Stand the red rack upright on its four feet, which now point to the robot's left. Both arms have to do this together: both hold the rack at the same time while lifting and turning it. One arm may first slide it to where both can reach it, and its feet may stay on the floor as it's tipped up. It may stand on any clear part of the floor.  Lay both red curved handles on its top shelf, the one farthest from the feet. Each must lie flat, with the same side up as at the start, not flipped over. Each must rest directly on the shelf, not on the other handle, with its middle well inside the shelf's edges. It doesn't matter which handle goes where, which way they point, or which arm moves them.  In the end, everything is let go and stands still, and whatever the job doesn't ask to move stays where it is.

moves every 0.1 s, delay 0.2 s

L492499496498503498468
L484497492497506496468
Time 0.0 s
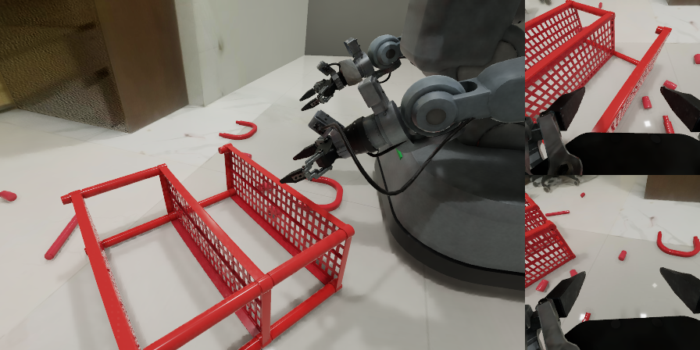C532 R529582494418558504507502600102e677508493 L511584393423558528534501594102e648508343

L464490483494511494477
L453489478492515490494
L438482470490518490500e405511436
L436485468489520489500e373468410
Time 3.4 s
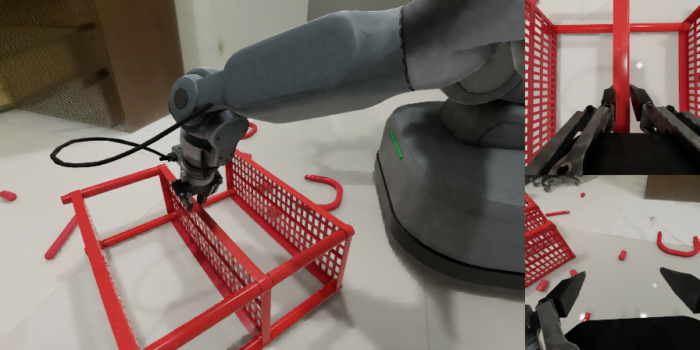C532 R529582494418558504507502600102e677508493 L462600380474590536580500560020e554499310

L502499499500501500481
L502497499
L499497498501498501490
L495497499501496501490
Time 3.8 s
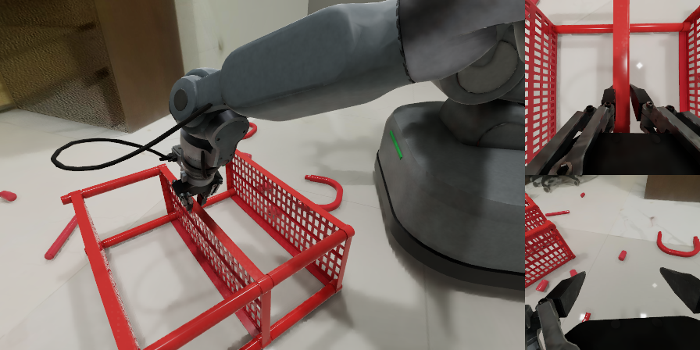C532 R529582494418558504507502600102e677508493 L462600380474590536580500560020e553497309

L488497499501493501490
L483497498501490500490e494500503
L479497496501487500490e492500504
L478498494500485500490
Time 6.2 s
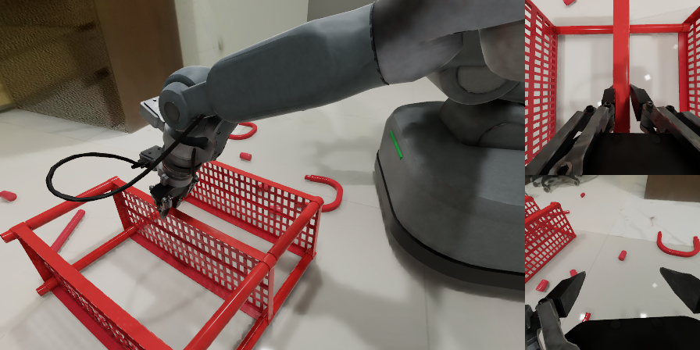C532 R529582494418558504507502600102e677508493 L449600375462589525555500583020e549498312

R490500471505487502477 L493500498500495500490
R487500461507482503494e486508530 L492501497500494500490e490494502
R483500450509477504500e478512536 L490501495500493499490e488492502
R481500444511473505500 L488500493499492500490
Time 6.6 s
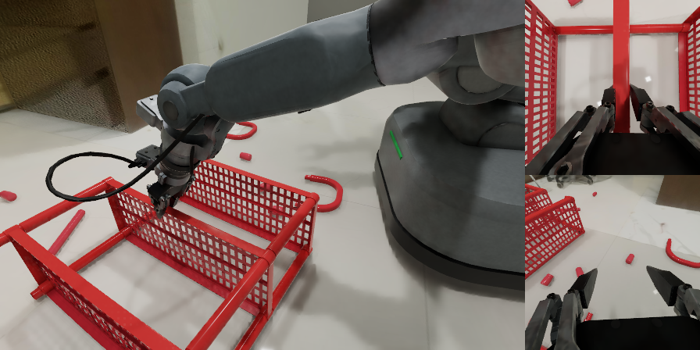C532 R527581486417556496493496600071e674509499 L447599375461589524551500586020e548499313

R480500441512472505500 L485501492499489500490
R480501442512472505500 L485501495500488500490e490501508
R480500441511472505500 L483500493500488500490e487498508
R479500443512473505500 L482500491499488500490
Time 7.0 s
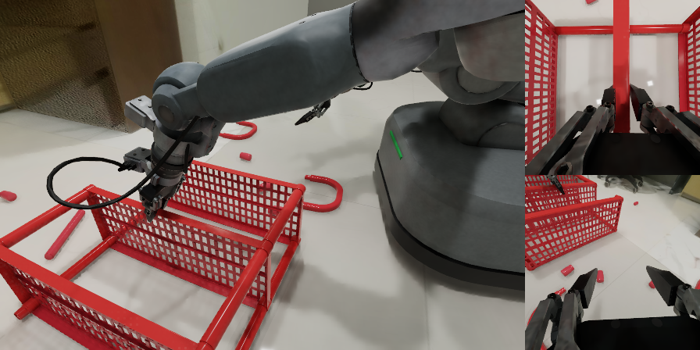C532 R519581463419553474457478588071e661516513 L442600373458589518539499592020e545499315

R479499443512473505500 L483501492499488500490
R479499442511472505500 L485500494500489500490
R479501444512472505500 L487500493500490500490e487494506
R478503445512473506500 L487500492500491500490e486490504
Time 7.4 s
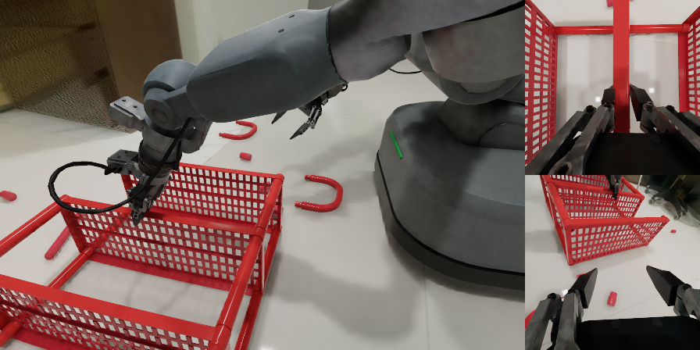C532 R511581439431554452429461559071e640526520 L435600370456589510522500598020e541500319

R479506450510476505500 L488501492499493500490
R481510456510478504500 L490502493499493499490
R484513467509482503500 L493503497500495499490
R485513473506486503500 L492502497500496499490e488493505
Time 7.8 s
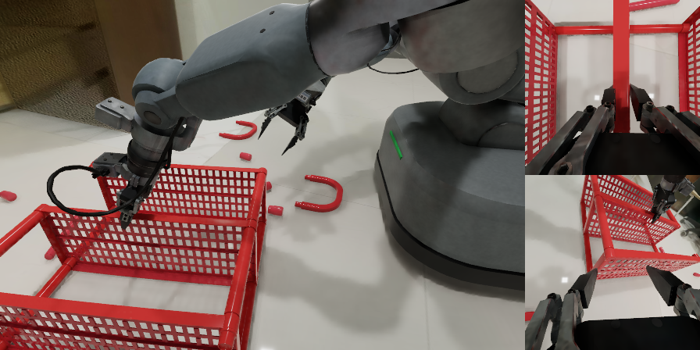C532 R504582420446558439417450526071e617533521 L431599367455589505511500599020e538499321

R490513483504492501500 L494502495499496499490e488489503
R493511489502497500500 L497502496499497499490
R497507495 L499503497
R499503498 L500502499
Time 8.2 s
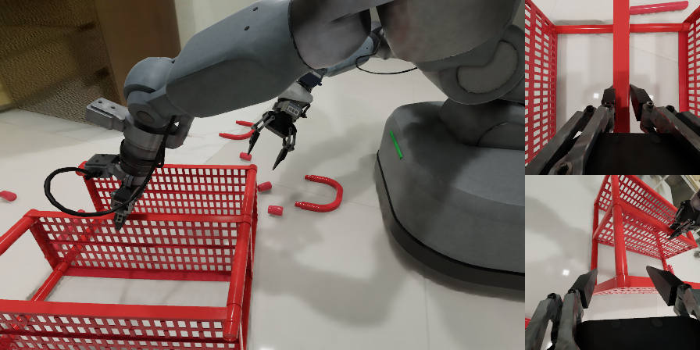C532 R498587408457562435416446504071e599535517 L428600367456590502504499600020e534497323

L501502499
hold
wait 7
R497503496500500500482
R495507493500500500482
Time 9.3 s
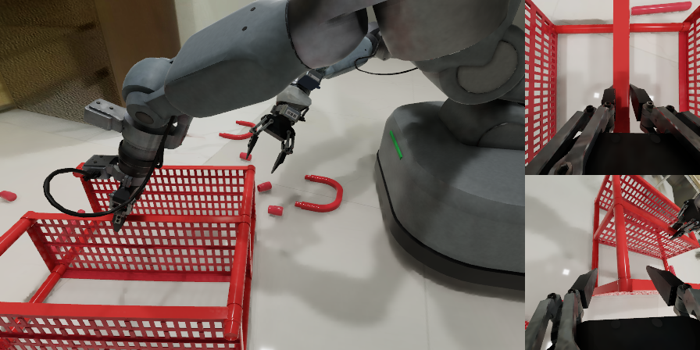C532 R498588407457562435416446504071e598536515 L427600366456590501503500600020e533497324

R491513487500500500487
R488518483
R489518483
R490517487
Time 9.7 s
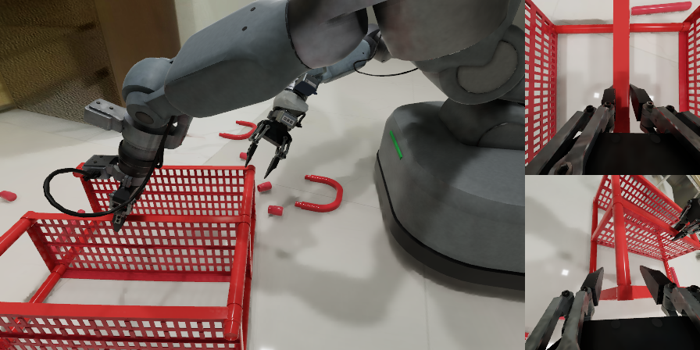C532 R496591404457562434416445504054e596536512 L427600366456590501503500600020e533497324

R493513492e486499495
R495509494e487497500
R497506499
R499503500
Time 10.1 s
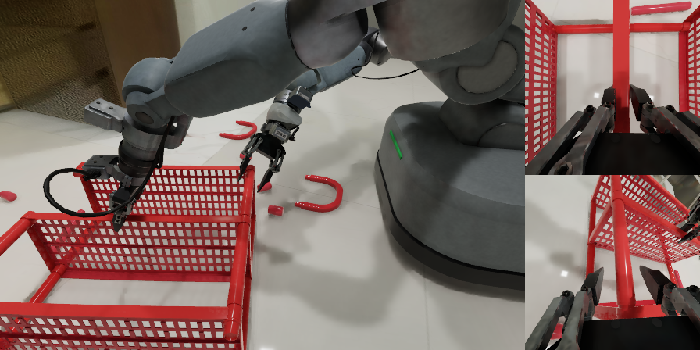C532 R491597397457562434416445504053e590537506 L427600366456590501503500600020e533497324

hold
hold
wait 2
R501500501500500500460
R501500500500500500460
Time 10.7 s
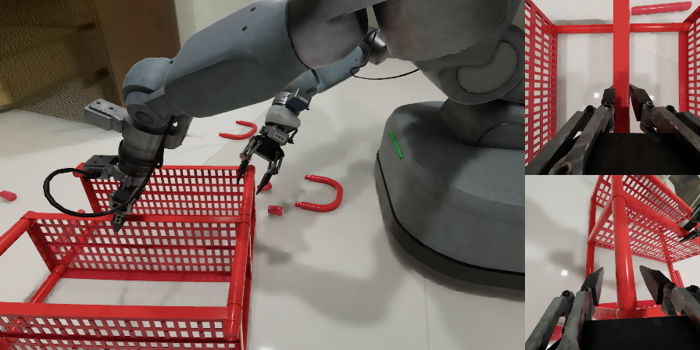C532 R491598397457562435416445503053e589537507 L427600366456590501503500600020e533497324

R500500500500500500460 L501501500
R501501501500500500478 Le495490498
R502501501500499499481e494497506 L501500500e494488498
R502501500500499499481e493496507
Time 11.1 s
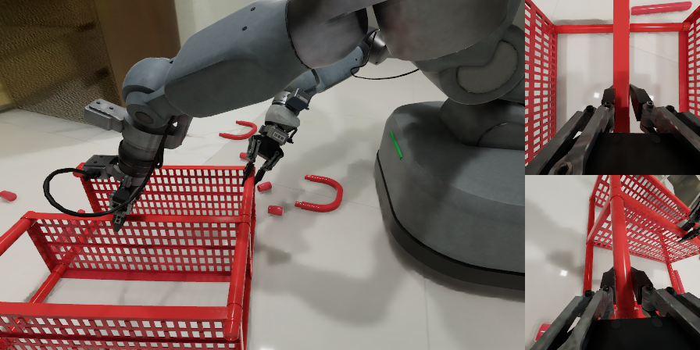C532 R490597397456562435417445504020e589537507 L427600366456590501503500600020e533497324

R502499500500500500481 L501498500
R502496500 L501495500
R502490500 L500489500
R500484500 L498483500e497484493
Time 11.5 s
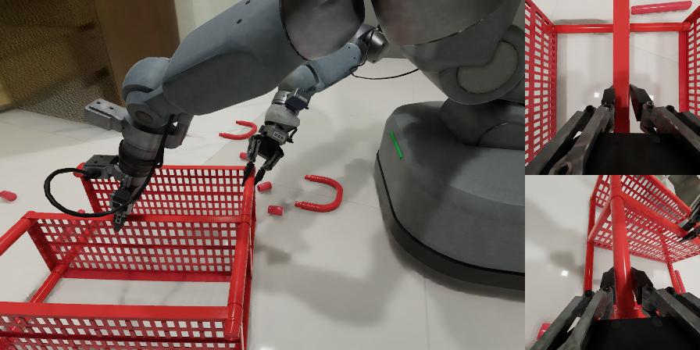C532 R491597397457562434416446504021e587536508 L428600366456590501503500600020e531494323

R498482500e493495508 L496479500e496482493
R497482501e492495509 L494478501
R497488501 L495485501
R498494500 L496492500
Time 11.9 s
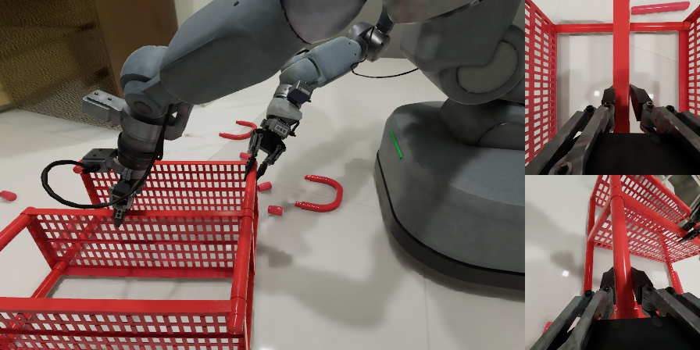C532 R492592397457562434416446504021e586535510 L429596366457590501503500600020e531490321

R498497500 L497495500
R498497500 L497495500
R498497500 L497495500
R498497500 L497495500
R498497500 L497495500
R499498501 L497496500
L497497500
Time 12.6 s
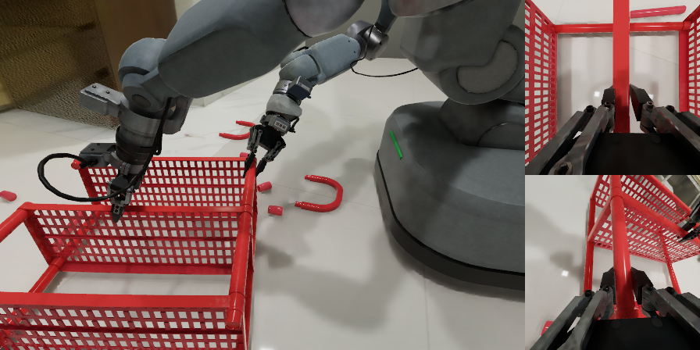C532 R491591397457562434416446504021e586535511 L428594366457590501503500600020e531489321

L497497500
L498498500
L498498500
L498498500
L498498499
L498498499
L498499499
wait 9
R499493505503498501490 L500492501502499502490
R497486510505496503490 L500484503504497504490
R495476517508494505490 L500473505507495506490
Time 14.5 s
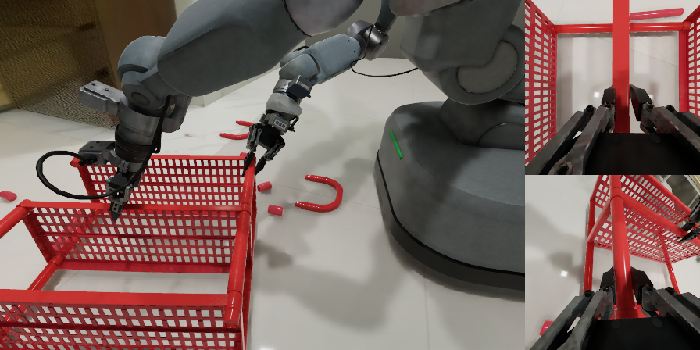C532 R491590397457562435417445503021e585534512 L428593367456590502503499600020e531489320

R495470522510493506490 L502467508510493506490
R492463526512492508490 L502460509512492508490
R491460529514491509490 L503457510513491509490
R491459528514490509490 L504459510513491509490
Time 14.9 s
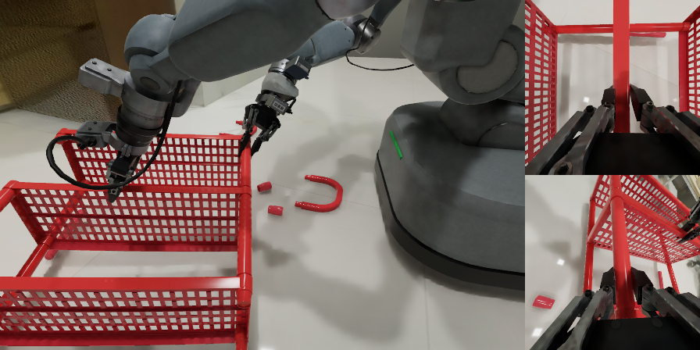C532 R489581403457566438420440492021e581530518 L428584369450586507496489599020e535486315

R491460528514490509490 L504461509513491509490
R491463526514490509490 L506465508514491510490
R491464525515490509490 L506468508514491510490
R491467524515491509490 L507473508513491509490
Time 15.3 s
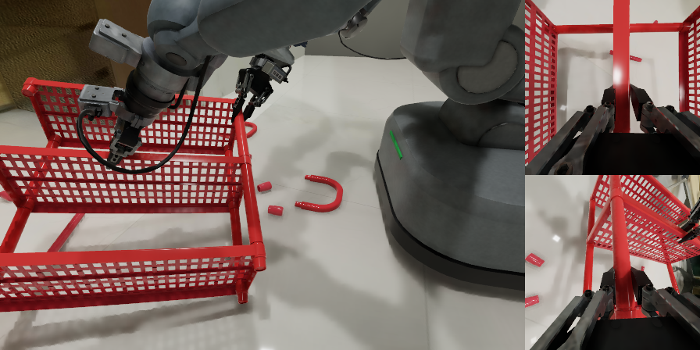C532 R484563417456572446433434467021e571519529 L428565373436575517485466593020e544482307

R491468524514491509490 L507475508513491509490
R492471522514490509490 L508480507514490508490
R491473521515490509490 L508483506514490509490
R491476519515490509490 L508487506514491509490
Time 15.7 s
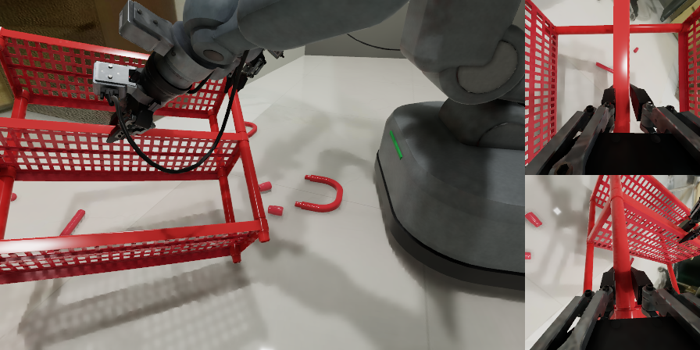C532 R480549426453576455448435445021e563508535 L430554377424561521479446581020e551480302

R492479517514490509490 L509491506514491508490
R492483517514491509490 L510496506514491508490
R492486516515491509490 L510499507514491509490e510519503
R492489515515491509490 L510505507514491508490e510527506
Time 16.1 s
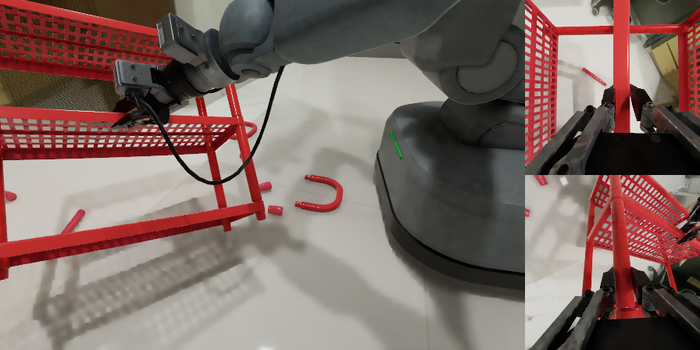C532 R476539433448577463466442426021e557498538 L433549379414546520477428565020e555481301

R492491515515491509490 L510508507514491508490
R493495513515491508490 L510513508514491508490
R492498512515491508490 L510516508514491509490
R493504509514491509490e493483503 L509522507514491509490e522551523
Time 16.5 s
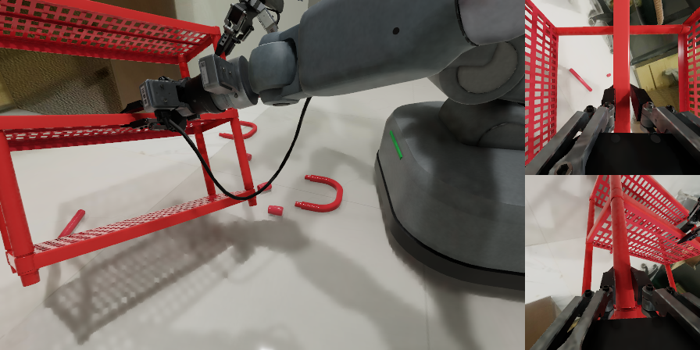C532 R473534439442576472484455412021e554492540 L435550381406531515479414546020e559492304

R494508508514491509490e494484503 L509527507514491508490e530557530
R495513505514491508490 L510534505514491507490
R495516503514492508490 L509536505514491508490
R496519502512493507490 L508536504512492507490e533549547
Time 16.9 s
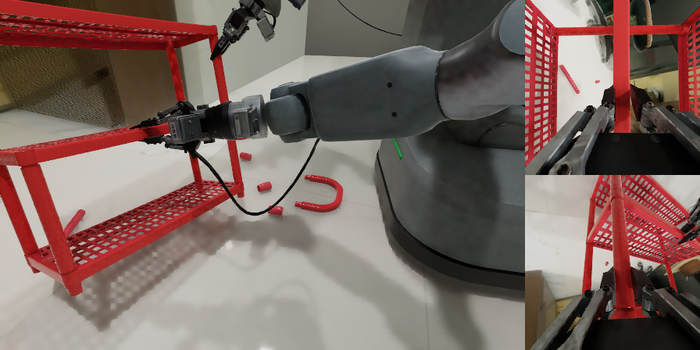C532 R470535442435573479502473404021e552486541 L438558383401515507487404526020e567511315

R497519501510493506490 L508535504511493506490e533544550
R497517499509494506490 L507530502509494506490
R498515500508495505490 L506527502508495505490
R498513500506496504490 L504521502506496504490
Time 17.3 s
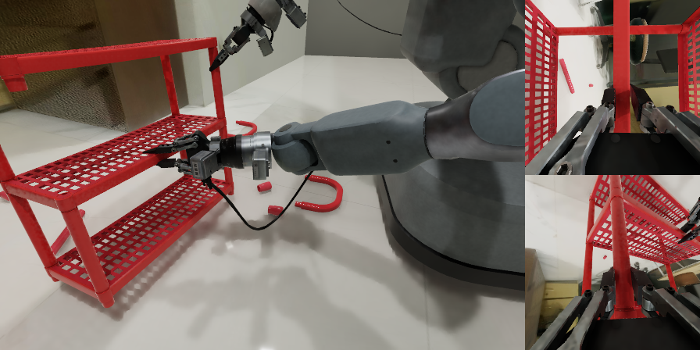C532 R468542443430569483514490402021e550486540 L440571385400505497495400508020e578529332

R498512500505498502490 L504519502504497502490e513515531
R498510500 L502514501e513511524
R499509500 L503511499
R499505500 L502505500
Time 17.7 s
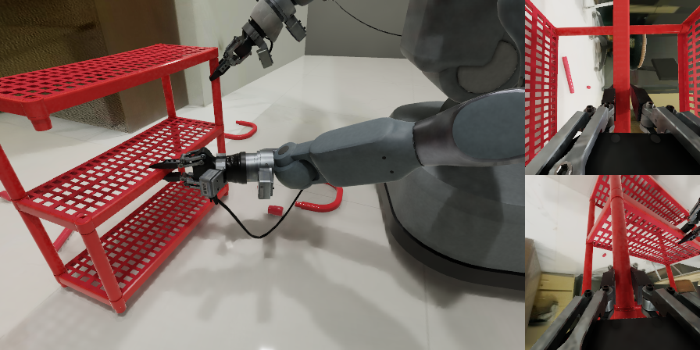C532 R468547443427567485519499402021e550487539 L441579386400500493500400501020e582536344

R499502501
R499501501
hold
R499501501
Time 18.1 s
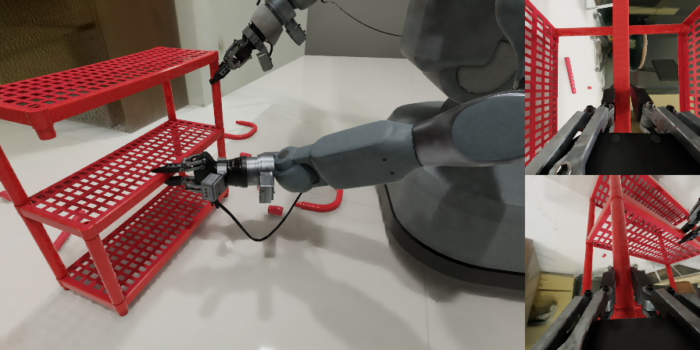C532 R468548442427567485519499402021e550488538 L441581385400500492500400501020e583537347

R499501501
R499501501
R499501501
R499501502
R499501502
R499501501
R499501501
R499501502
R499500502500500500537 L501500501501500500537
R500500502500500500537 L502500501501500500537
R504496503500500500531 L507500501500500500531
R509492503500500500512 L512499501500500500512
R518487508498501500500 L524501504497502499500e525499498
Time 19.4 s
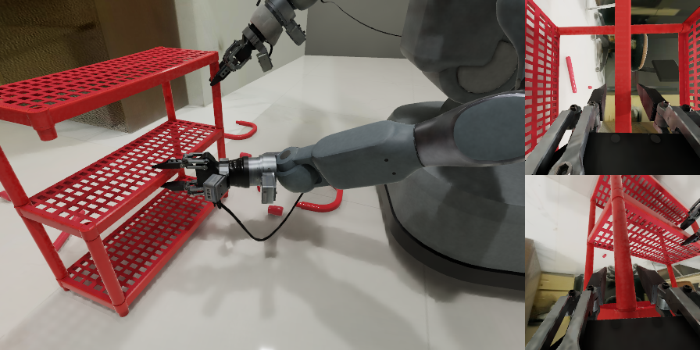C532 R468549443427567485519499402049e550488539 L443582386400500492500400500049e585537347

R524484513497502500500 L532501506495504498500e533497495
R526491526489511497500 L538506506488508493500
R526498534480518495500 L539505509481514491500
R521508542478522495500 L539504513479518492500
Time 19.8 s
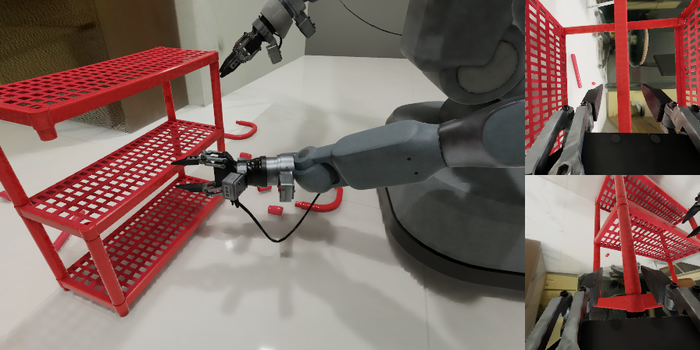C532 R475544448427567486514495401056e556486544 L454583388400503497497400507055e593536344

R517514543477523495500 L541506519479519492500e517474463
R514519544477523495500 L541509520479520493500e518476471
R511520546478524495500 L540510516479519494500
R511521546478524495500e549501515 L537510515479520496500
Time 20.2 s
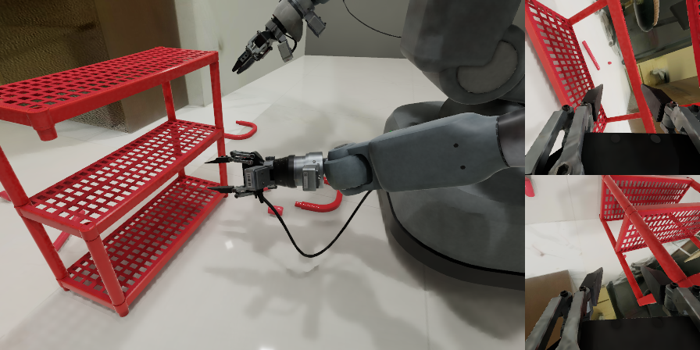C532 R482548465427568487482463409056e575488555 L470587394403517519491409540055e598525326

R510521547478524495500e548499513 L539510520481522497500e498475474
R510522548478524495500 L540511519481523498500e499477478
R509520549478524496500 L538511516481522499500
R509520549479525496500 L537511516482523500500
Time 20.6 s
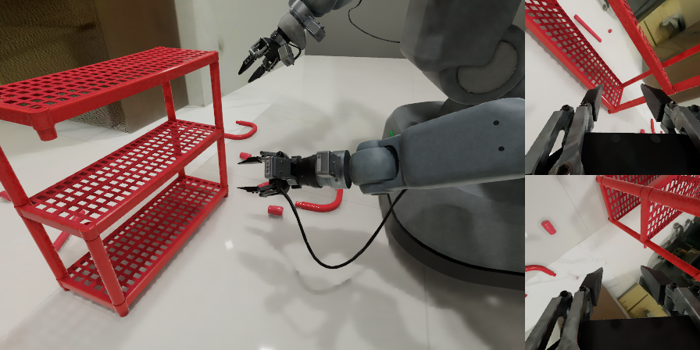C532 R487557483429569490450439438056e594487561 L487591401414531540504426567055e598514314

R509521550480525496500 L539511518483525501500
R508521548479525497500e532494502 L537511517484525503500
R508522550479525497500e530495501 L537511517486525504500
R506526549480525497500 L537511517487526504500
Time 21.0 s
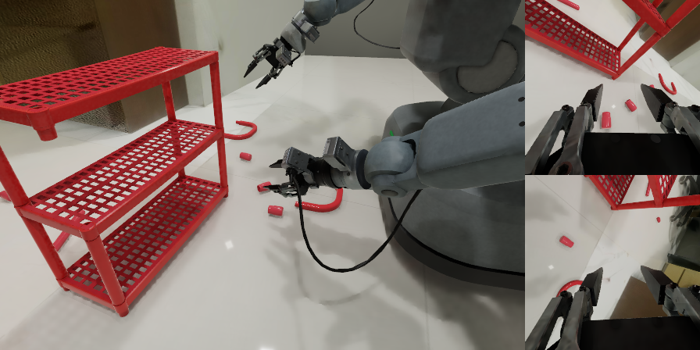C532 R490565501429570492432429482056e608483564 L504597408431544558531446578055e593505306

R503528548480525497500 L537511516488527505500
R499532544479525497500 L536510516490527506500e491496497
R496534544480525498500 L537512515490527506500e492499500
R492538538480525498500 L535513513492527507500
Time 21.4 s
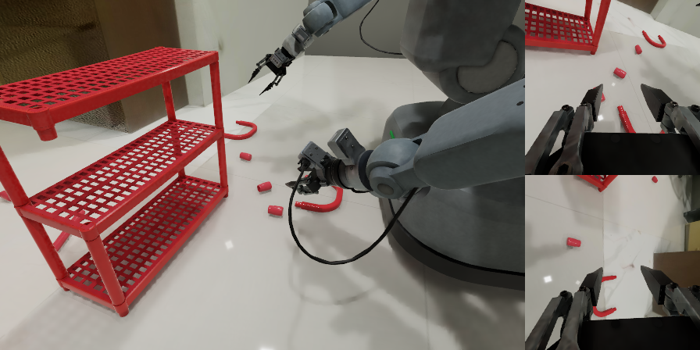C532 R492575519430572495431435531056e616483564 L521601416454551572564463567055e587500303

R490541535479526498500 L534512514494527508500
R486541532479526499500 L534515513495527508500
R485542531480526498500 L535514515496528509500
R484543528480526498500 L532518516498528509500
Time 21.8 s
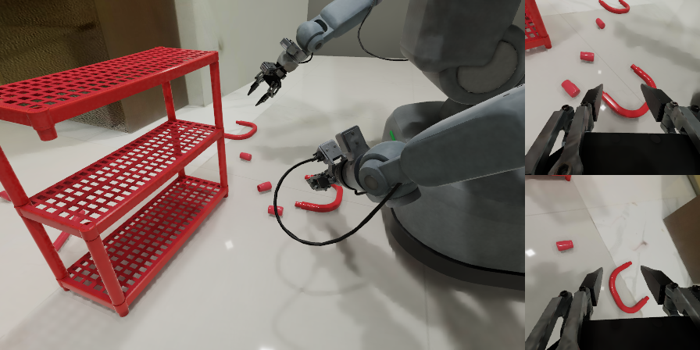C532 R489591533431573497448453572056e617493559 L538606423480556581590477538055e583502304

R483544527479527499500 L531520517499528509500
R483542523481525500500e488542468 L524525517501526509500
R484540520483524500500e485539467 L520527517503525508500
R488533514486519500500 L511527512502520506500
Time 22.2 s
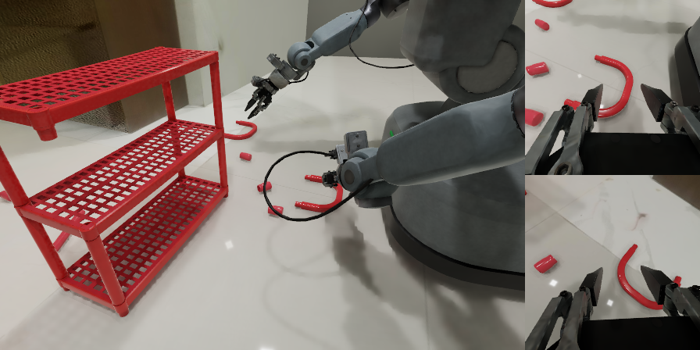C532 R483607541433574499475478594056e614508551 L552612430504557582599489503055e579507308

R489528511489515500500 L505526509502515505500
R490519509494508500500 L501522507501508503500e497517519
R492514505 L500519505
R496506505 L498511501
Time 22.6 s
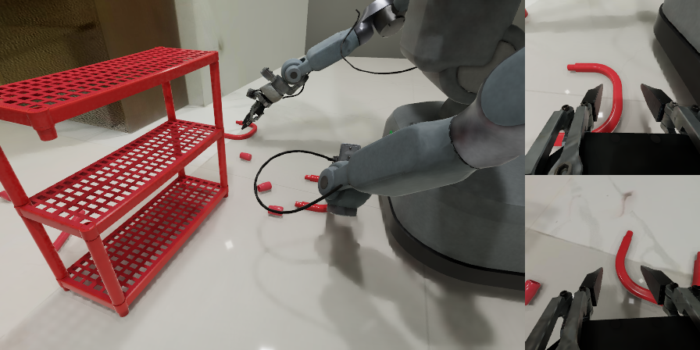C532 R478622546433575502503500600056e607521539 L560622437526553581595499470055e573518319

R499502500 L497505498
L496502498
L496501499
L496501499
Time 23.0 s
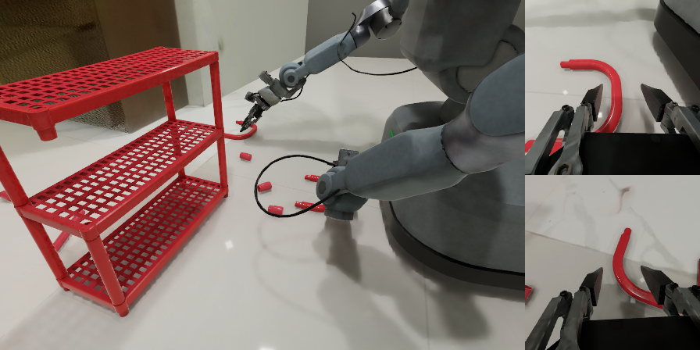C532 R477625547434575502504500600056e605522538 L561625438527554580595499469055e573521322

L496500499
L497500499
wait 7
R497507500500500500491 L501507504500500501491
R494514500500500500491 L502514507500500501491
R492521499500500500493 L505519511500500499493
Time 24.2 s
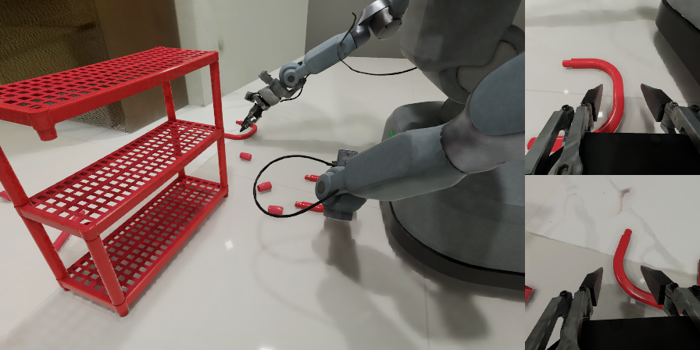C532 R476624547433574502504500600056e605522538 L560626438526554580595499470055e573521322

R492524501 L505523511
R495520502 L504518508
R497514504 L503513504
R498506504 L502507502
